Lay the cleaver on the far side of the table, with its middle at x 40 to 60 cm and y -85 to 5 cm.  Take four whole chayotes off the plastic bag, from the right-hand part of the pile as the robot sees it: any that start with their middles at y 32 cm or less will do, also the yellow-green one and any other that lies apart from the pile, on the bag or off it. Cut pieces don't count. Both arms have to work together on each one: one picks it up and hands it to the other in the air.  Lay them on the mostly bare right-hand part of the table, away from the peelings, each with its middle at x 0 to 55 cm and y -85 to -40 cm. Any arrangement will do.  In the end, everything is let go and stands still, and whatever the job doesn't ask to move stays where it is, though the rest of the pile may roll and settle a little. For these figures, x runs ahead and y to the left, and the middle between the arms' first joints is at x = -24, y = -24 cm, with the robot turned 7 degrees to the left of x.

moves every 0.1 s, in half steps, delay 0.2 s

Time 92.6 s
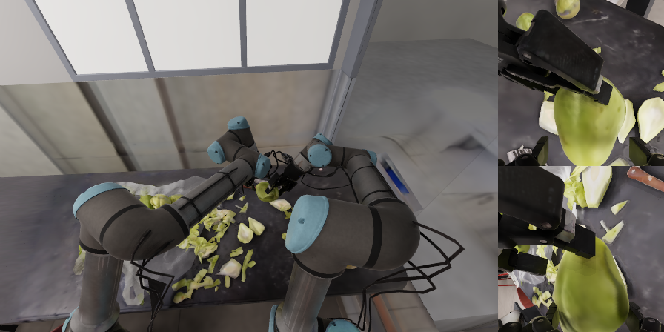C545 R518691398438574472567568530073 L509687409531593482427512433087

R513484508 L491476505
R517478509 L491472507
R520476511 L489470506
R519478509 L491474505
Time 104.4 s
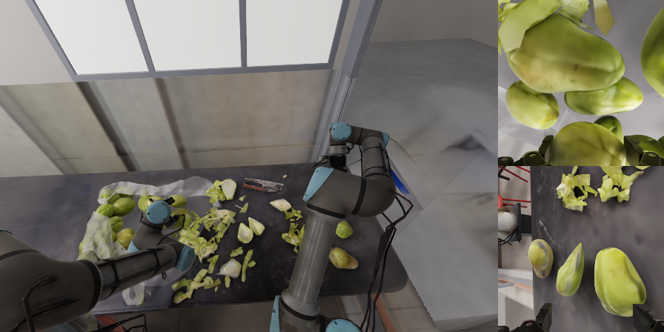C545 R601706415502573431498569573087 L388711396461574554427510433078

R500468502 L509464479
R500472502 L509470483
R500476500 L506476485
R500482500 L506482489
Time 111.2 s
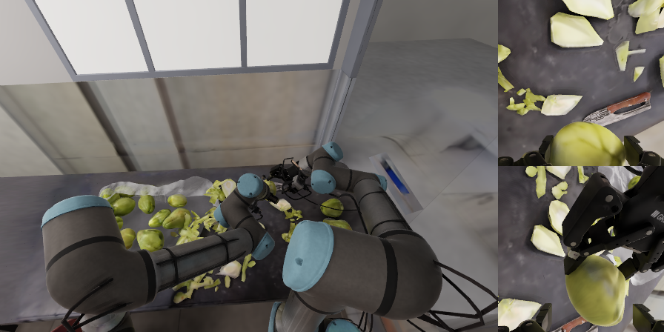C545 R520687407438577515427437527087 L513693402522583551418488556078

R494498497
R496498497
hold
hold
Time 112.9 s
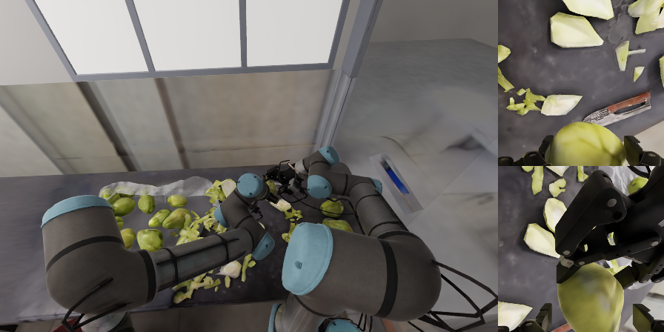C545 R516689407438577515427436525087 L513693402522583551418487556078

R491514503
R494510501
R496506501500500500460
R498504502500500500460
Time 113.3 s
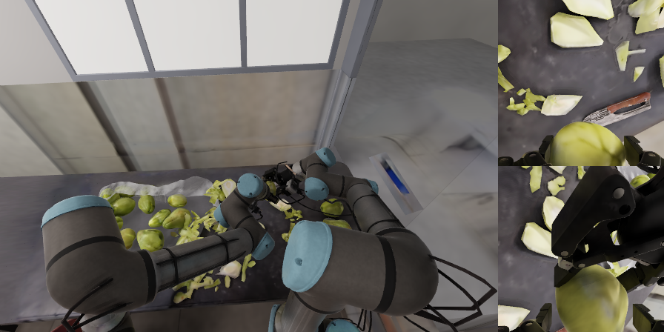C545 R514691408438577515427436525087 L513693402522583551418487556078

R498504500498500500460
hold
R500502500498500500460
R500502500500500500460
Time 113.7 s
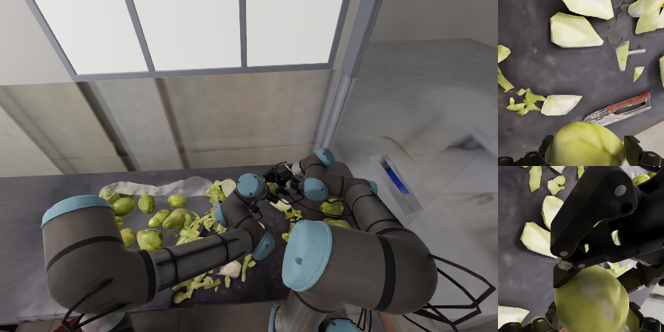C545 R514692408438577515427436525071 L513693402522583551418487556078

R500500500500500500460 L502498500500500500514
R500500500500500500460 L502498500500500500510
L500496498500500500510
L501492496500500500510
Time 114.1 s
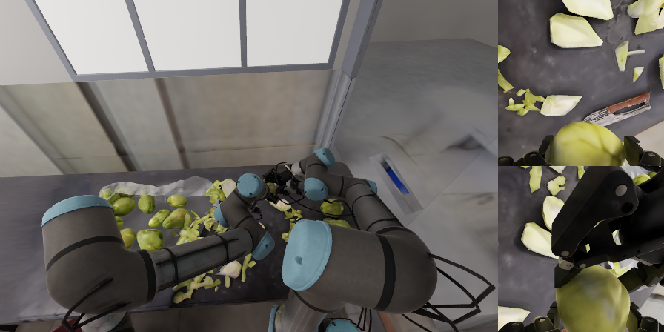C545 R514692408438577515427436525071 L513694402522583551418487556078

L497486491500500500508
L496480487
R502498500 L492476485
R504496501 L491476482
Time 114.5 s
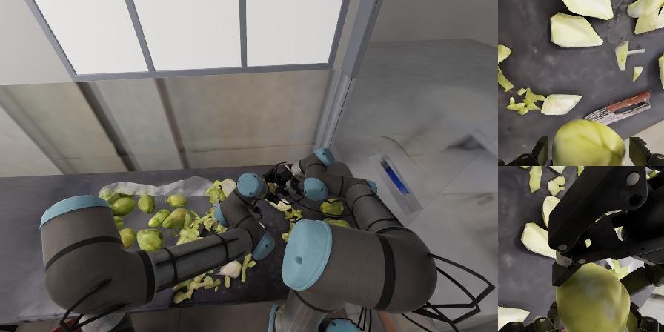C545 R514692408438577515427436525071 L513692402522583551418488556087

R504496499 L492480485
R508490499 L491478482
R512484498 L491476482
R517478497 L491472480
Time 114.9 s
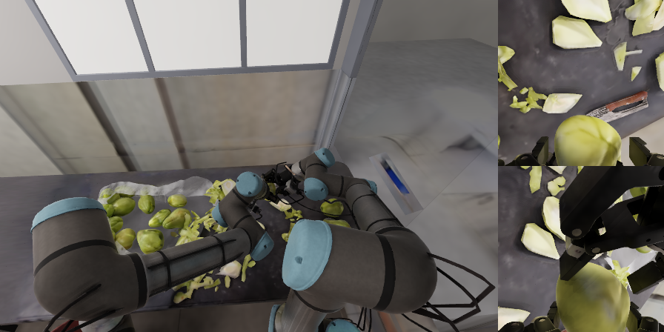C545 R514692407438577515427436525071 L512689400522583551418488556087

R521474497 L489470478
R521472497 L489470478
R523472498 L489472478
R518476499 L491476482
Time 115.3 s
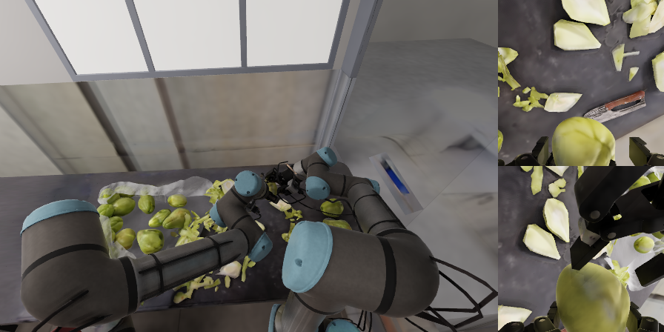C545 R516690407438577515427436525071 L511685397522583551418488556087

R516480499 L492482485
R510484500 L496488489
R508490499 L497494493
R504492501 L497498495
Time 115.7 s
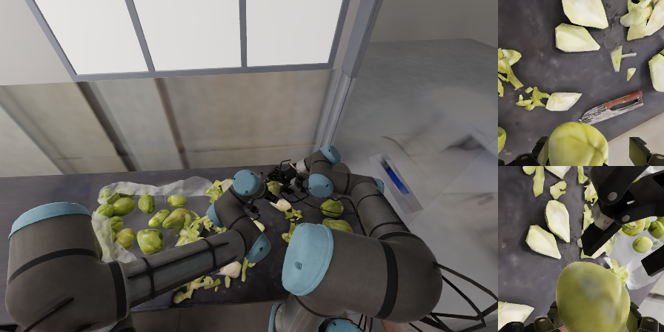C545 R518687407438577515427436525071 L510682395522583551418488556087

R504494501
R502496502
R502496502
R502496502
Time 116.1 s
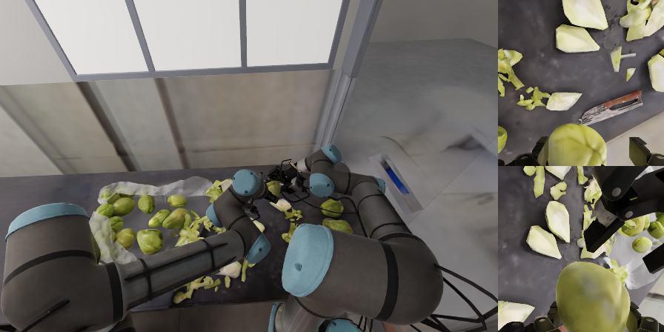C545 R518687407438577515427436525071 L510682395522583551418487556087

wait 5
R516510515500502500490
R562530553501506496490
R631564604502514490490
R710604653503520484490
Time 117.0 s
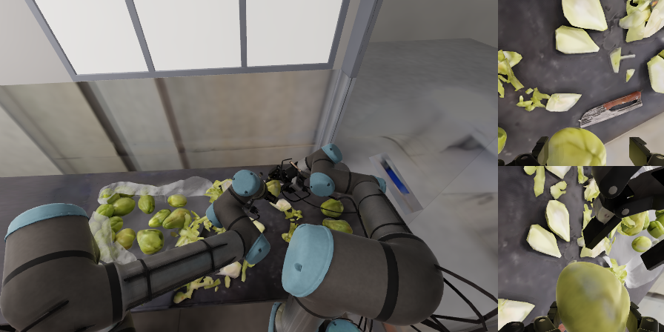C545 R521687409438577516427436526071 L510682395522583551418487556087

R685594633502518486490
R740624648501522482490
R682598606500516486490
R729626616499520484490
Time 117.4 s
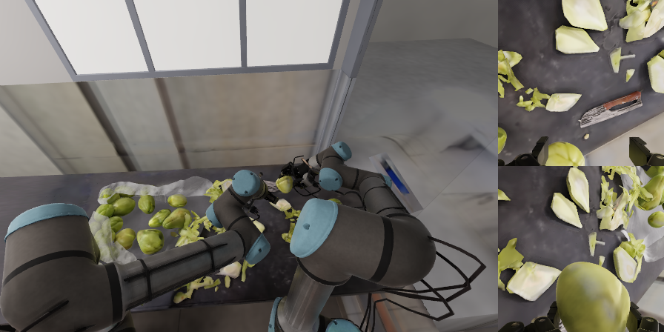C545 R544699426445581521426441531071 L510682395522583551418487556087

R675600583500514488490
R709624586498518486490
R715630575498518486490
R671606556500514488490
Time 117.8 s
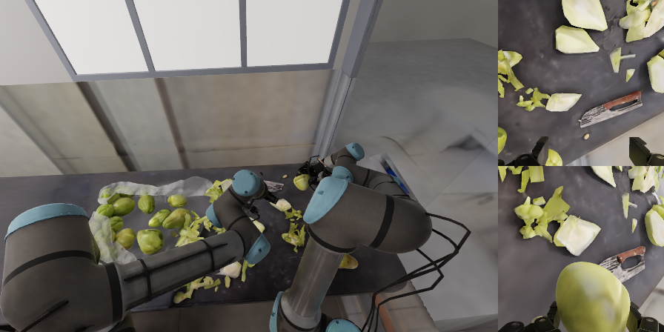C545 R568712438451584525425445536071 L510682395522583551418487556087

R643590541500512490490
R591560525499508494490
R554538515
R529522507
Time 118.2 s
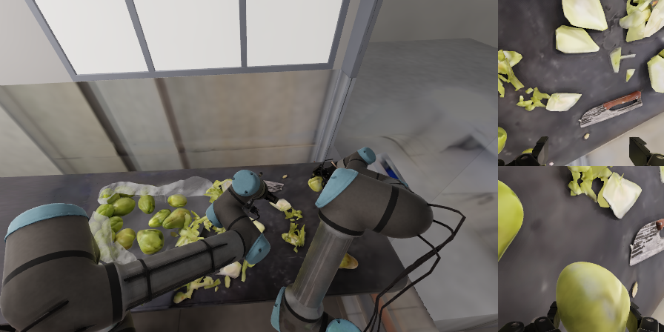C545 R586723443456586527424449540071 L510682395522583551418487556087

R514512504
R506506501
R502504500
hold
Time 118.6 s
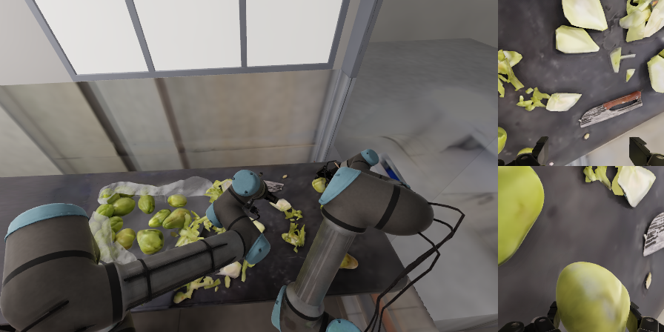C545 R589725444457586527424449541071 L510682395522583551418487556087

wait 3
R498502500
R498506500
R498514500
R496522497
R496528497
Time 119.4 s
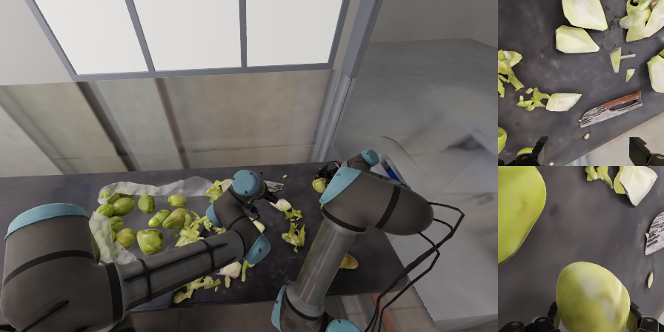C545 R589725444457586527424450541071 L510682395522583551418487556087

R496532497
R496532497
R496530499
R498524500
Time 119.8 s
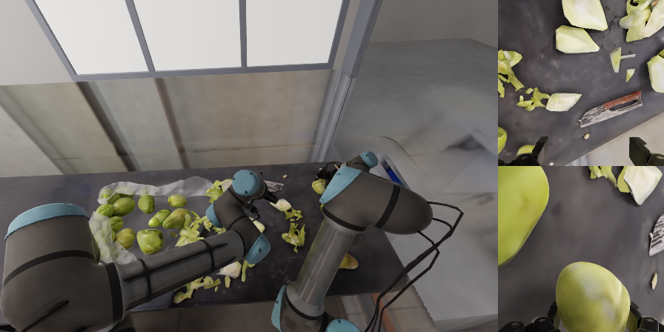C545 R589728444457586527424449541071 L510682395522583551418487556087

R498518500
R498514500500500500517
R498510498500500500517
R498508498500500500517
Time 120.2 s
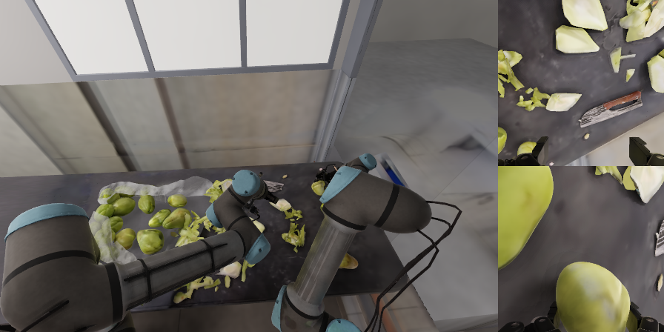C545 R589731444457586527424449541071 L510682395522583551418487556087

R498504498500500500517
R498502498500500500515
R500498498
R503492494
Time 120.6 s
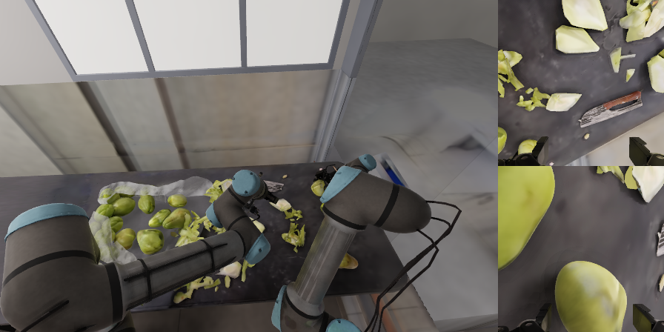C545 R589732444458586527424450541087 L510682395522583551418487556087

R507484495
R509478491
R513472492
R516470490
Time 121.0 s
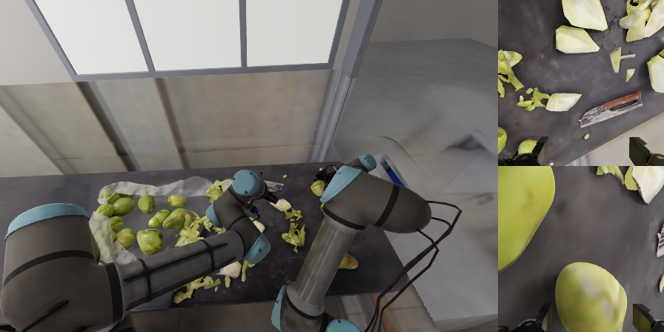C545 R589731443457586527424449542087 L510682395522583551418487556087

R516468490
R515466492
R517466493
R517466493
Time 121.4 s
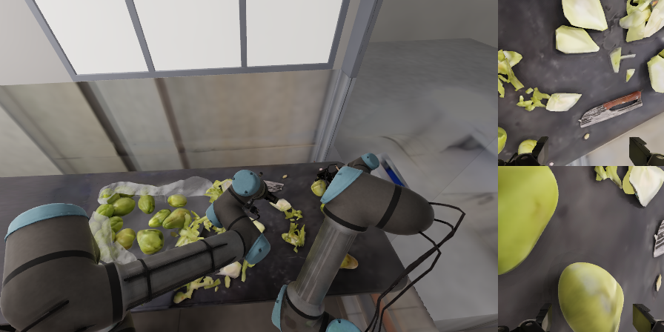C545 R591727442457586527424449542087 L510682395522583551418487556087

R517466493
R515470494
R511476496
R509482497
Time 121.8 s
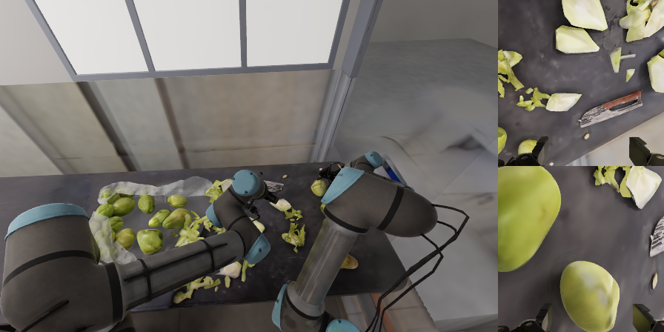C545 R592724441457586527424449542087 L510682395522583551418487556087

R506488499
R504490501
R504492501
R502494500
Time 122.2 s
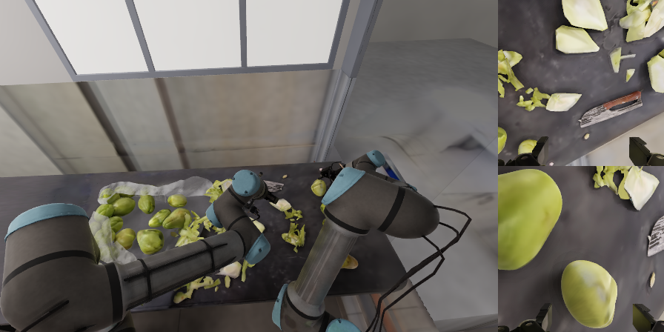C545 R593723441457586527424449542087 L510682395522583551418487556087

R502494500
hold
hold
hold
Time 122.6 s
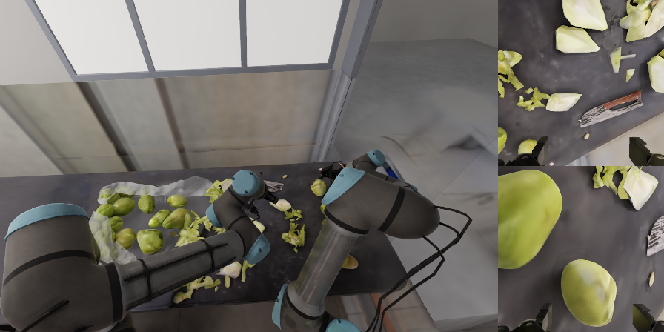C545 R593722441457586527424449541087 L510682395522583551418487556087

hold
hold
hold
hold
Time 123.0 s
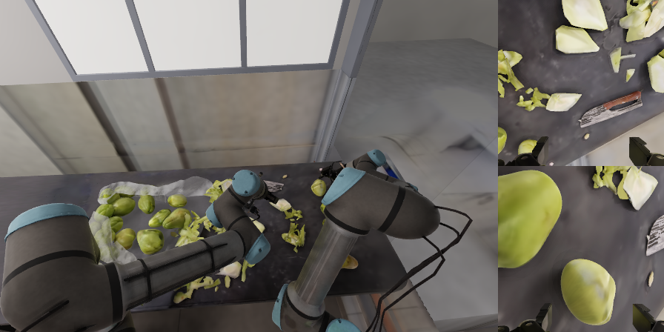C545 R594722441457586527424449541087 L510682395522583551418487556087

hold
hold
hold
hold
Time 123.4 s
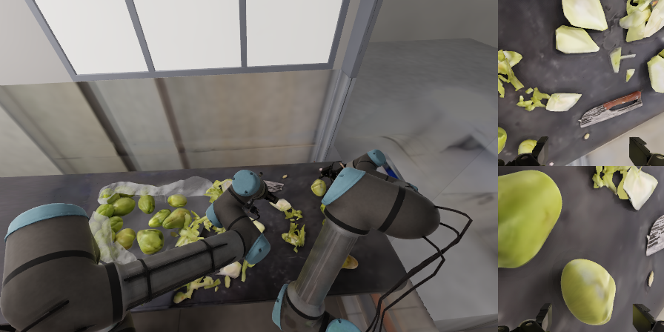C545 R594722441457586527424450541087 L510682395522583551418487556087

hold
hold
hold
hold
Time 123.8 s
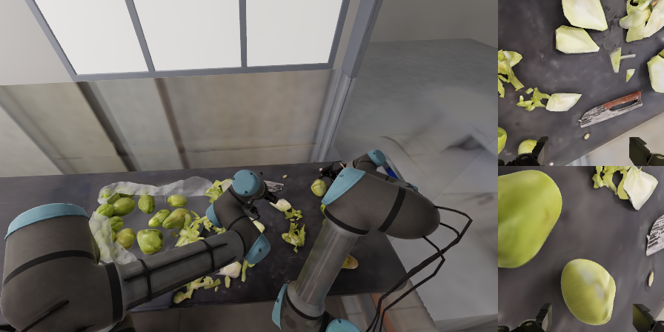C545 R594722441457586527424450541087 L510682395522583551418487556087

hold
hold
hold
hold
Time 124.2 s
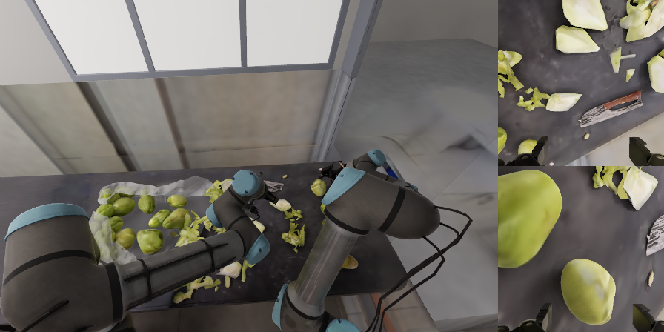C545 R594722441457586527424450541087 L510682395522583551418487556087

done
